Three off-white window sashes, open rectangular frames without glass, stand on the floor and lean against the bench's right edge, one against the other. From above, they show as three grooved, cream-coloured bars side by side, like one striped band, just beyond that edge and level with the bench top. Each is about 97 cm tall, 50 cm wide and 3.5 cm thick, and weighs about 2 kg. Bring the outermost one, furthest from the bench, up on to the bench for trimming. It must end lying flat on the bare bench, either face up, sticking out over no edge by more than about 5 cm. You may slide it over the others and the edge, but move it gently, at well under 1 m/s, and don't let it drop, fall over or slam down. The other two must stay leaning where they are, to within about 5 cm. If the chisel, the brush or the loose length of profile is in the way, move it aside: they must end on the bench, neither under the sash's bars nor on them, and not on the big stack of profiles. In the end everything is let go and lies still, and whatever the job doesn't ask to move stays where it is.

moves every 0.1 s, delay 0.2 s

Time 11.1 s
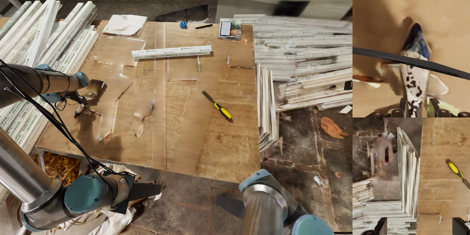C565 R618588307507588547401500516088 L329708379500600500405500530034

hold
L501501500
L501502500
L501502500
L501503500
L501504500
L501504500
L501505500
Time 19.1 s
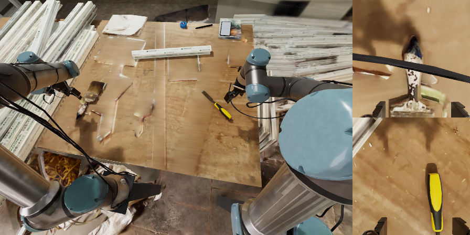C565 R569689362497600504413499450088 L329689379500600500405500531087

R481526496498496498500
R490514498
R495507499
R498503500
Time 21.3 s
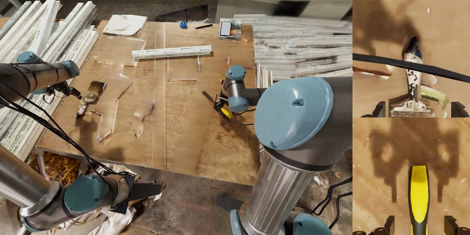C565 R559708360500600501417500444070 L329689379500600500405500531087

R499506499
R499506499
R499505499
R500505499
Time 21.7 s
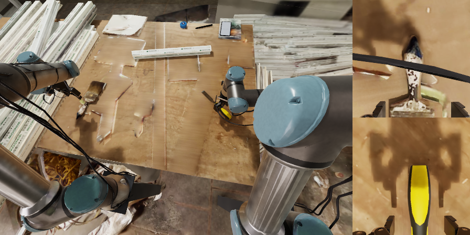C565 R559709360500600501417500444070 L329689379500600500405500531087

R500505499
R500505499
R500505499
R500505498
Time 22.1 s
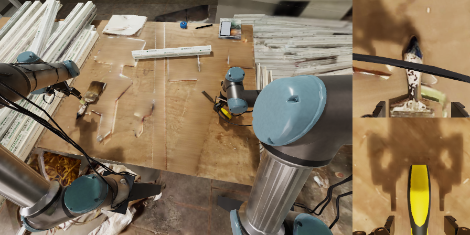C565 R559710360500600501417500444070 L329689379500600500405500531087

R500505498
R500505498
R500505499
R500504499
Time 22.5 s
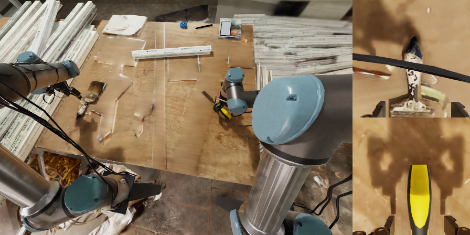C565 R559712360500600501417500444070 L329689379500600500405500531087

R500503499499500500460
R500502499499500500460
R500501499500500500460
hold
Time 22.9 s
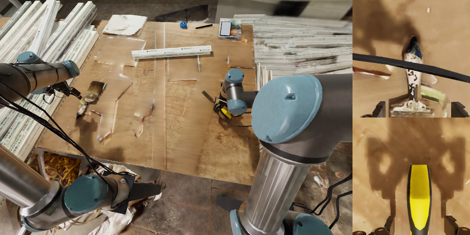C565 R559712360500600500417500444070 L329689379500600500405500531087

R500500500500500500460
R500500500500500500460
R500500499500500500467
R500500499500500500470
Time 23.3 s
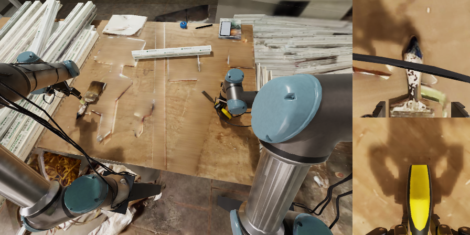C565 R559713360500600500417500444031 L329689379500600500405500531087

R500500499500500500470
R500500499500500500470
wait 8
R499488495
R498475490
R497463485
R497454484
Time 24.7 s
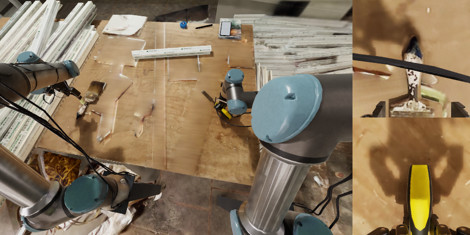C565 R559712359500600500417500444030 L329689379500600500405500531087

R497462486
R498473491
R499483495
R499491498
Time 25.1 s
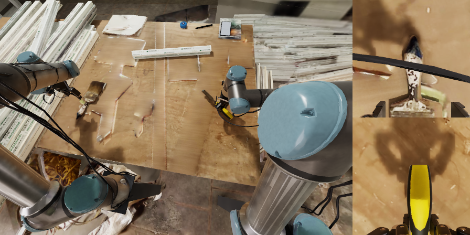C565 R558704355500600500417500444030 L329689379500600500405500531087

R500494499
R500496500
R500497500
hold
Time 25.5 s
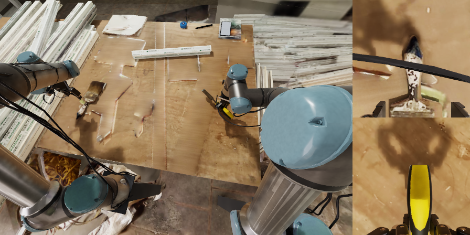C565 R558701354500600500417500444030 L329689379500600500405500531087

hold
hold
hold
hold
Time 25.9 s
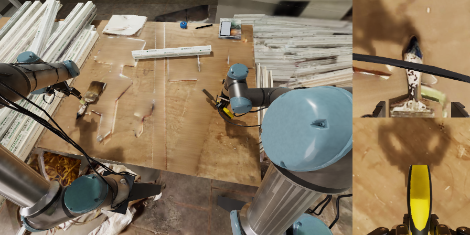C565 R558700354500600500417500444030 L329689379500600500405500531087

R498503493500497500490
R492507475500490500490
R484513447500481500490
R477517417500471500490
R473520389500462500490
R473521371500457500490
R479516395500466500490
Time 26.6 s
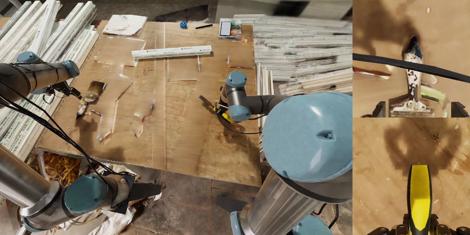C565 R555703343500600500426500433030 L329689379500600500405500531087

R483514395500466500490
R487510405500470500490
R491508420500475500490
R494505443500482500490
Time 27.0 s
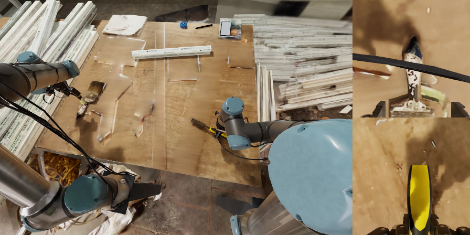C565 R549707316500600500450500414030 L329689379500600500405500531087

R497503465500489500490
R499501481500494500490
R499501491
R500500496
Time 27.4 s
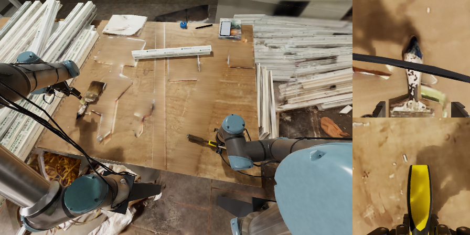C565 R547709301500600500465500406030 L329689379500600500405500531087

hold
hold
hold
hold
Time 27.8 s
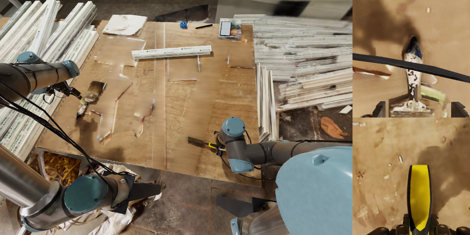C565 R547709299500600500467500406030 L329689379500600500405500531087

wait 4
R500502500
R500503500
R500504500
R500504500
R500504500
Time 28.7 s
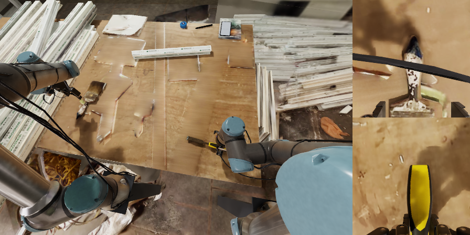C565 R547709299500600500467500406030 L329689379500600500405500531087

R500504500
R500504500
R500505500
R500505500
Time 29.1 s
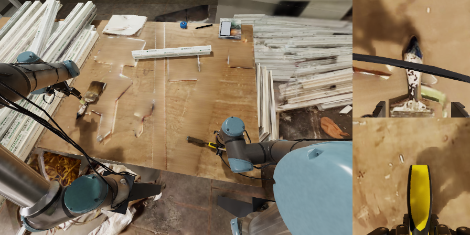C565 R547710299500600500467500406030 L329689379500600500405500531087

R500505500
R500505499
R500504499
R500504499
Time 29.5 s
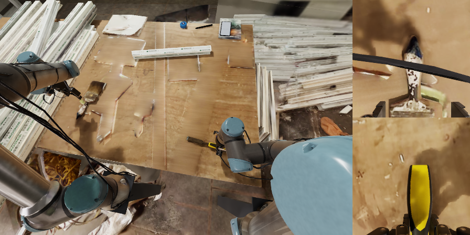C565 R547711299500600500467500406030 L329689379500600500405500531087

R500504499
R500505499
R500504499
R500503499
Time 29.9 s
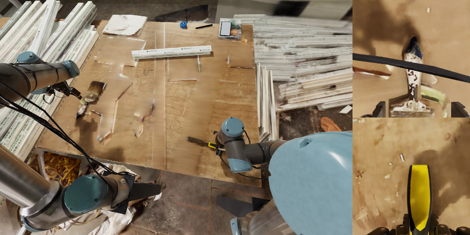C565 R547711300500600500467500406030 L329689379500600500405500531087

R500502499
hold
hold
hold
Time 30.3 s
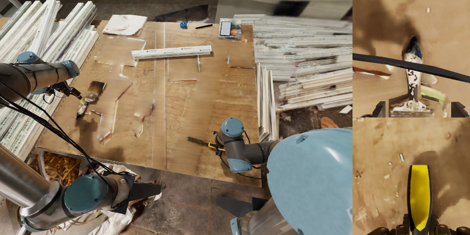C565 R547712300500600500467500406030 L329689379500600500405500531087

R500501499500500500525
R500501499500500500525
R500500499500500500525
R500500500500500500525
R500500500500500500524
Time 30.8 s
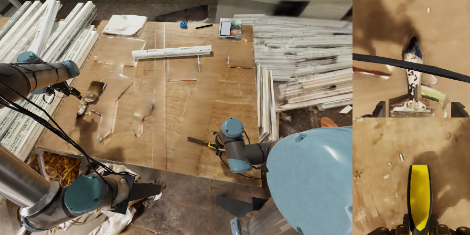C565 R547712299500600500467500406030 L329689379500600500405500531087

R500500500500500500509
hold
hold
hold
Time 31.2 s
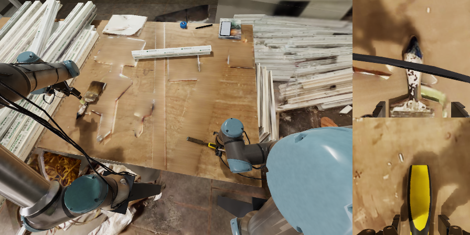C565 R547713299500600500467500406055 L329689379500600500405500531087

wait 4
R500477500500500500523
R501454500500500500523
R512440506499503502533
R522434511498505504533
R526447513497506505524
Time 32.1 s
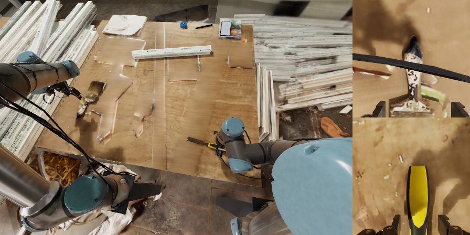C565 R547708299500600500467499406059 L329689379500600500405500531087

R527461513497506506510
R525473512498506505505
R523482511498505505500
R522486510498505504500
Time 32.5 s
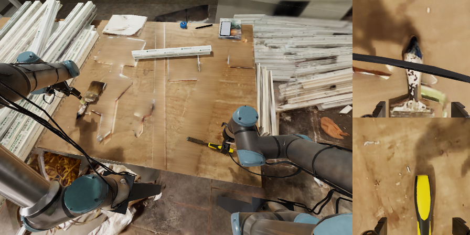C565 R553695302496600497463496407088 L329689379500600500405500531087

R521488510498505504500
R521489510498505504500
R519490509498505504500
R519490510498504504500
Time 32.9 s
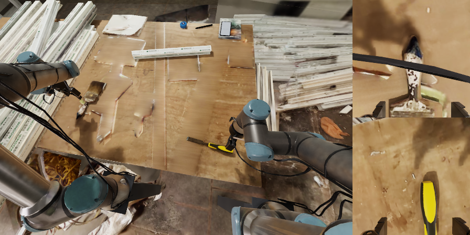C565 R558692304492600496459493409087 L329689379500600500405500531087

R519491510498504504500
R520490510498504504500
R521490510498505504500
R521490510498505504500
